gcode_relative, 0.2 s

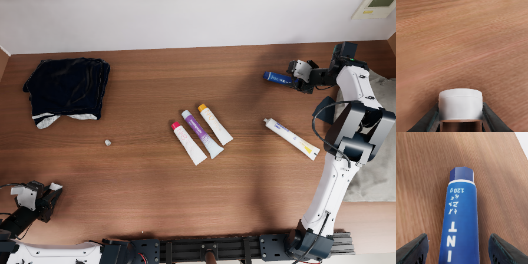R 565 -325 48, 45 60 -66, 89 -28 35, 49. L 194 495 18, 75 -31 -58, -37 -93 2, 33. Camera 72 27 796, 36 -1 -93, -4 -100 -1

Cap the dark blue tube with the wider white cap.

T1 G91 G1 X6.8 Y5.4 Z-15.6 A0.0 B0.0 C0.0 S48.8
T2 G91 G1 X0.0 Y0.6 Z-0.3 A-0.2 B-0.5 C0.0 S24.5
